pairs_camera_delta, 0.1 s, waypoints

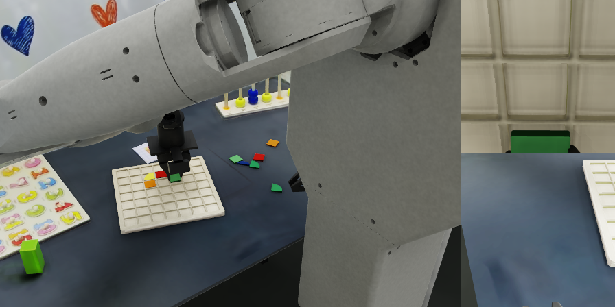R 127 60 1054, -91 42 -1, -26 -55 79, 10. L -128 47 1234, 0 81 59, -97 15 -20, 24. Camera 779, 0 -81 -58

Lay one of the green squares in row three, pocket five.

R: position x=+0 y=+0 z=-1 rotation rx=-0.3 ry=+0.1 rz=-0.3 grip=+1 | L: position x=+2 y=+1 z=+0 rotation rx=-0.4 ry=-0.5 rz=-0.4 grip=-5
